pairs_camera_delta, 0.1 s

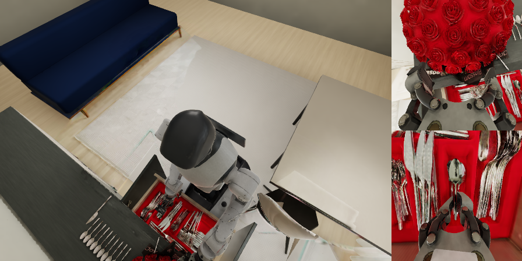R -212 536 1307, -29 81 50, -83 -48 29, 5. L -53 714 922, -59 78 18, -68 -61 40, 121. Camera 1398, 0 -53 -85

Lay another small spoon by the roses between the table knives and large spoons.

R: position x=-1 y=+3 z=+3 rotation rx=-0.2 ry=+0.1 rz=+0.1 grip=-5
